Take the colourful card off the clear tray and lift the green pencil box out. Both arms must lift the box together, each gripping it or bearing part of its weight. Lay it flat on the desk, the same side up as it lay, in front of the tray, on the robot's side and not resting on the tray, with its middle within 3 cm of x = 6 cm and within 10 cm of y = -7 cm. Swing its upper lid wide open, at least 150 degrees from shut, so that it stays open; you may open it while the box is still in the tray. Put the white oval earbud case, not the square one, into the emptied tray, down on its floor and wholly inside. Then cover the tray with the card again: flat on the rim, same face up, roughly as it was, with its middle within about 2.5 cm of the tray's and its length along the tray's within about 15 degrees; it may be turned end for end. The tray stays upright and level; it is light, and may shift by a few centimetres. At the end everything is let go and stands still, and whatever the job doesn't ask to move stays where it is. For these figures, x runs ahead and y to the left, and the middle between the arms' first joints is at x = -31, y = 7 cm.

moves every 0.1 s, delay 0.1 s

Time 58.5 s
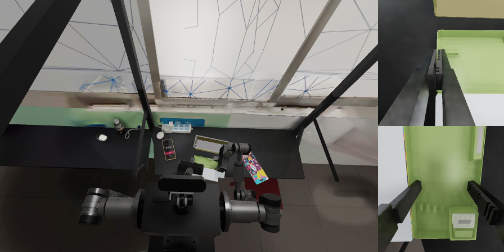C559 R554833368480598504520500598057e581796310 L516832377515574566598498481002e446794293

R500507500500500500516 L498506501
R500504500500500500516 L499503501
R500501500500500500516 Le505498492
R500500500500500500516 Le505498492
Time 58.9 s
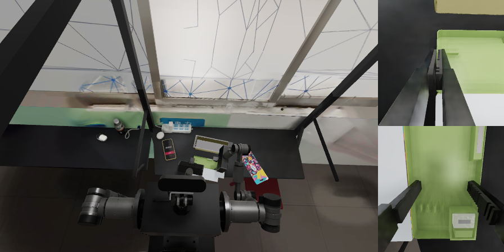C559 R554835369479598504519500598057e581797309 L516834378514573566598498481002e446794291

R500499500500500500516
R500500500500500500516
R500500500500500500516
R500500500500500500494 L499500501499500500514
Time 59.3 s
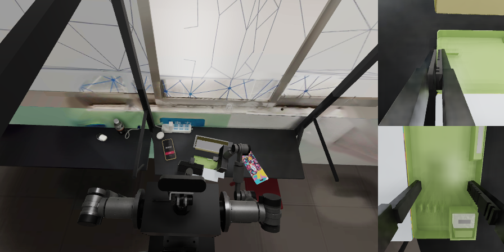C559 R554835369480598504519500598057e581797309 L516834378514573566598499481002e447794289

R500500500500500500494 L499500501499500500510
R500500500500500500495
hold
hold
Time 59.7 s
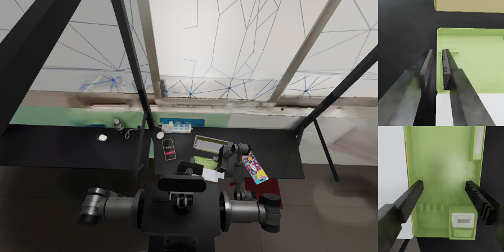C559 R554835369480598504520500598052e581797309 L516834377514574566598498480012e448794289

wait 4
R501485500 L499487500
R501470500 L499474500
R516465499501513505500 L486468501501499500519
R530464496503525510500 L472465503502498500519e499502490
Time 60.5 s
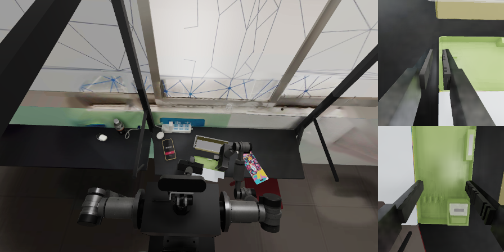C559 R556827369478597506523500597052e581796311 L514827378514574565598498480016e448793289

R538475491504531512500 L462479518505495499519e491506492
R540485487503535513500 L455495530507492499509
R542494481503536514500 L451500535508491501513
R544499478504537514500 L450501537509491501509
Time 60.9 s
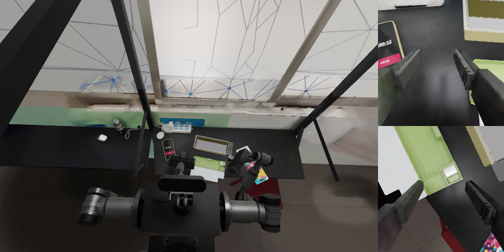C559 R572817364468591524566504575052e583798304 L497820386509569572599500488042e443796288

R545501477503538514494e494509455 L449502538509491501513
R545501477503538515494e490505458 L450501538509491500509
R545503477503538515495 L451501538509491500513e481506506
R543504478503538515500 L451501537509491501510e482504508
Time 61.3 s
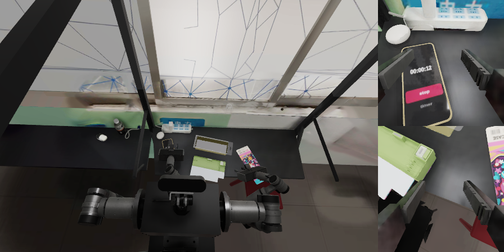C559 R592817355469582548594519528047e579801287 L476821403498558581600500503060e433800292

R541504479503532522500 L456503535507493501510
R540504480505527529500 L460506535505494501506
R541506480506525531494e515503494 L469509533503497500500
R539506481507524531494e518504492 L477512530
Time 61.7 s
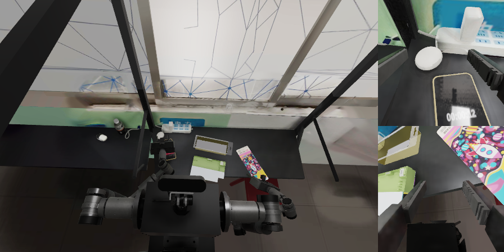C559 R610819346469567567584553486044e576801281 L457822419489550586599500513073e426801297

R541507480507525531495 L488507516
R541508480506525532500 L497500504
R539509482506524532500
R537510484507524531500
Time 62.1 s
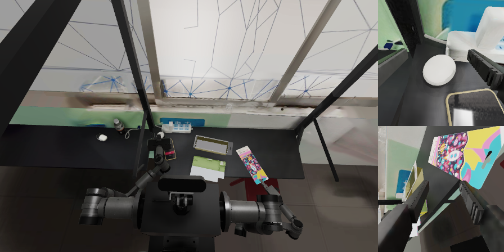C559 R627822337471545585540586468038e583802280 L452825425488550586599501513073e422800301

R526515490510516523500
R516519496512508514500
R507523502513503509500
R502525506514501504500
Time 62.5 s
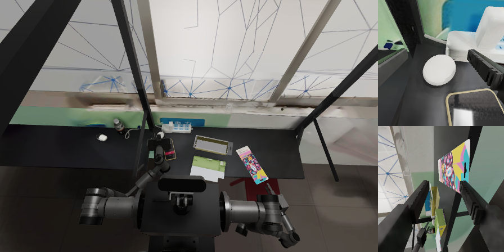C559 R636829334478521595505598479038e589803280 L452825425488550586599501513073e422800301

R499527508514501504500
R498528508514500504500
R499515504508500503500
R501502500
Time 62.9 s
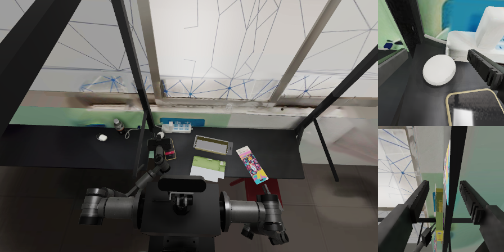C559 R636840337478501598501600499038e596803277 L452825425488550586599501513073e422800301

hold
hold
hold
R499500505500500500492 L500505502
R498500510500500500492 L500509504
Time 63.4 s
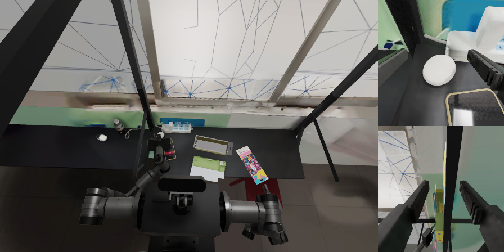C559 R636840337478501598500600499036e597803277 L452825425488549586599501513073e422800301

R498500510 L500509505
R498500509500500500494 L500508504
R498500509500500500494 L500507504
R498500508 L500507504
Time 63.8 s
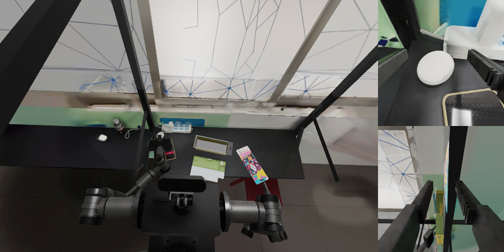C559 R636840341478500598500600500027e596803279 L453829427489550586599500513073e422800302

R498501507 L499506503
R499501504 L500503502
R499500503500500500494 L500504502
R499500504500500500494 L500505502
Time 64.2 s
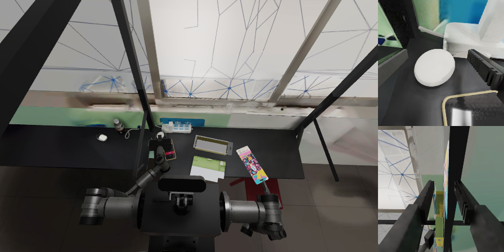C559 R635840344478500598500600500024e596803280 L453831428489550586599500513073e422800303

R499500504 L499504501
R499500503 L499504501
R499500502 L500504502
R499500502 L500503502
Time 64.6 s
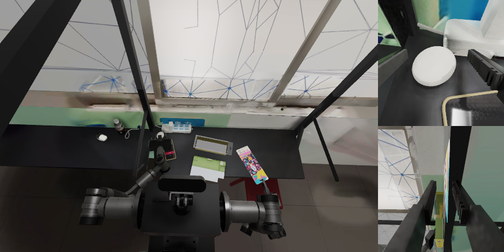C559 R635840345478500598500600500020e595803281 L453833428489550586599500513073e421800303

R499500503 L500503501
R500500502 L500503501
R500501502 L499502501
R499501502 L499502501
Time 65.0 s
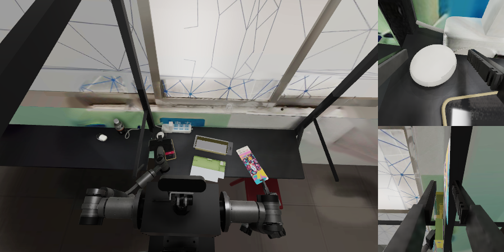C559 R635840346478500598500600500020e595803282 L453835429489550586599500513073e421800304

L500502501
R500500501 L500502500
R500500502 L500502500
R499500502 L500503501
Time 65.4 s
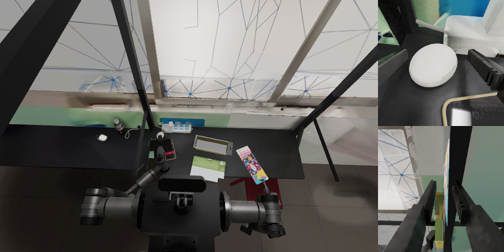C559 R635840346478500598500600500020e595803282 L453835429489550586599500513073e421799304

L500502501
R500500501500500500488 L500502501
R500500501500500500488 L500502501
R500500500500500500495 L500502500
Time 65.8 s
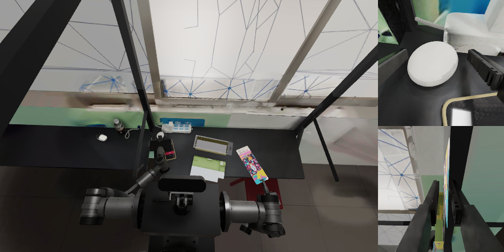C559 R635840347478500598500600500011e595803282 L453836429489550586599500513073e421799304

L500502500
R500500500500500500492 L499502500500500500481
R500500500500500500493 L500501500500500500481
L500500500500500500490
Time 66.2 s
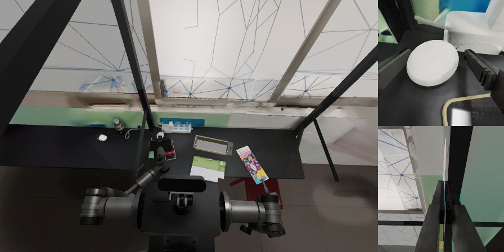C559 R635840347478500598500600500002e595803282 L453837430489550586599500513060e421799304

hold
hold
hold
hold
L500500500500500500488
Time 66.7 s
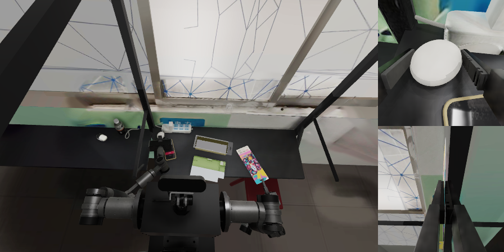C559 R635840347478500598500600500002e595803282 L453837430489550586599500513055e421799304

L500500500500500500488
L500500500500500500492
L500500500500500500492
L500500500500500500492
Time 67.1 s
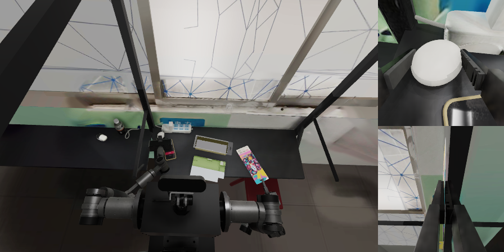C559 R635840347478500598500600500002e595803282 L453837430489550586599500513052e421799304

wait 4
L506488493
L511477486
L528482485500504500490
L544488487500507500490
L552490489500509500490
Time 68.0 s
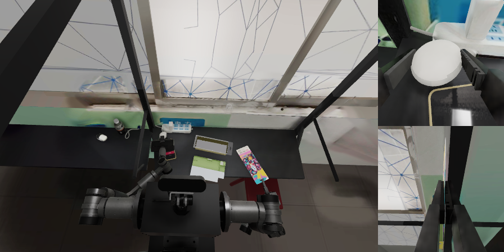C559 R635840347478500598500600500002e595803282 L461830425492549587600500509052e424800302

L556492490500510500490
L556492490500510500490
L556492490500510499490
L557492490500509499490
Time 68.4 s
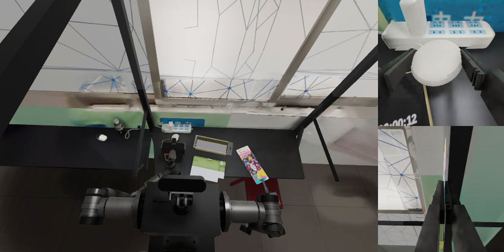C559 R635840347478500598500600500002e595803282 L484827420504550587600500495052e432797302

L556492490500509500490
L555493492500511500490
L554494494500512500490
L553496497500513500490
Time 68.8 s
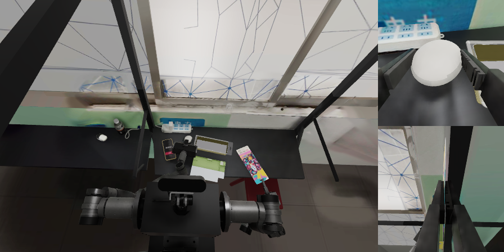C559 R635840347478500598500600500002e595803282 L509824416518550585598500479051e441793305

L551498500500514500490
L550498500500515500490
L550498500500515499490
L528498501500508499490
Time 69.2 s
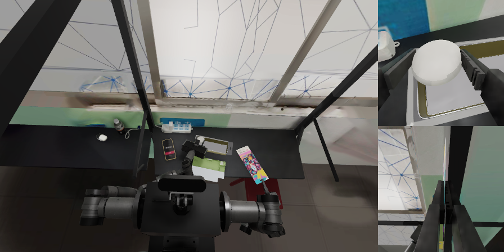C559 R635840347478500598500600500002e595803282 L531824415536550579591500458051e446788311

L506497501
hold
hold
hold
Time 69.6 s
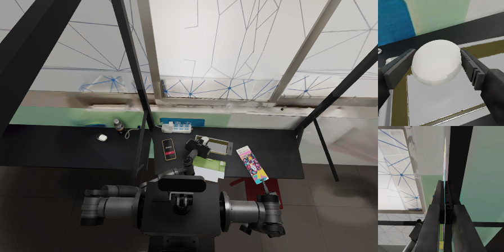C559 R635840347478500598500600500002e595803282 L537823415540550577589500454051e447785314

hold
L500506500498501502490
L501510499495502503490
L500510499494502503490
L501509500495502503490
L501508500496502503490
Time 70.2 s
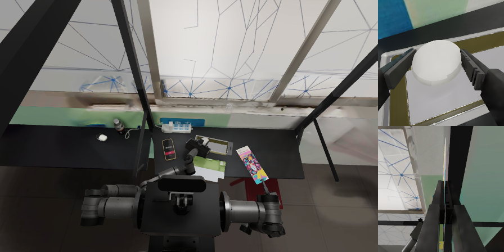C559 R635840347478500598500600500002e595803282 L536827415540556572587501451051e448783316

L500505500496502502490
L500505500497501501490e497496509
L500505500497501501490
L501505500497502502490
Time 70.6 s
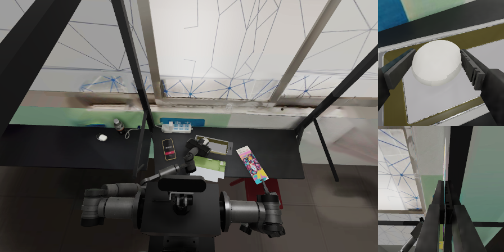C559 R635840347478500598500600500002e595803282 L537829414540561568586500449051e449781319

L500505500498501502490
L500504499498501501490
L501503500498501501490
L500503500498500501490
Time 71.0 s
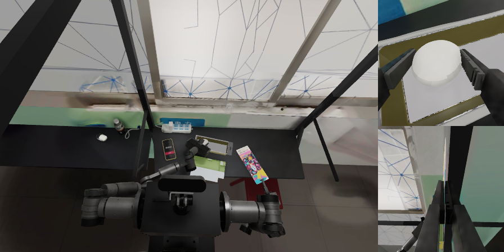C559 R635840347478500598500600500002e595803282 L537832414540565565585501448051e449780321

L500502500498501501490
L500503500
L501502500
L501502500499500500490
